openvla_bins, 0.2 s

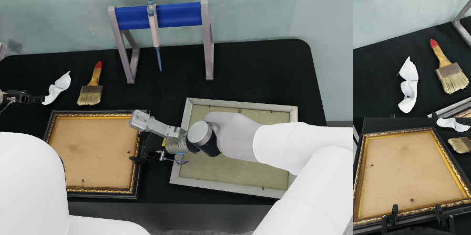R -112 87 926, -74 13 66, 26 -85 46, 68. L -473 -71 1030, 34 -8 94, 92 26 -30, 68. Camera 875, -14 -51 -85

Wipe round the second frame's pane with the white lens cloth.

128 130 131 128 128 128 253 123 132 128 125 129 132 255
